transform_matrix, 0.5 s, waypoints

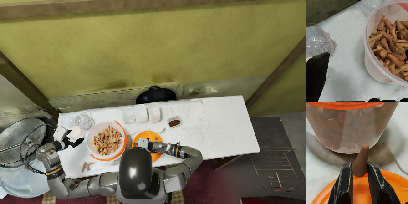R 225 54 85, 19 86 -48, 98 -18 7, 16. L 230 341 266, 68 -42 -59, -49 -87 5, 82. Camera -88 -49 1114, 52 -1 -86, -1 -100 0
right matrix: 0.028 0.981 0.193 0.225 0.480 -0.183 0.858 0.054 0.877 0.069 -0.476 0.085; gripper: 0.016
left matrix: 0.539 -0.492 0.684 0.230 -0.256 -0.869 -0.423 0.341 0.802 0.053 -0.595 0.266; gripper: 0.082

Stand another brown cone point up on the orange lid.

right matrix: 0.034 0.978 0.205 0.226 0.492 -0.194 0.849 0.057 0.870 0.072 -0.488 0.056; gripper: 0.012
left matrix: 0.538 -0.493 0.684 0.230 -0.257 -0.868 -0.424 0.341 0.803 0.053 -0.594 0.267
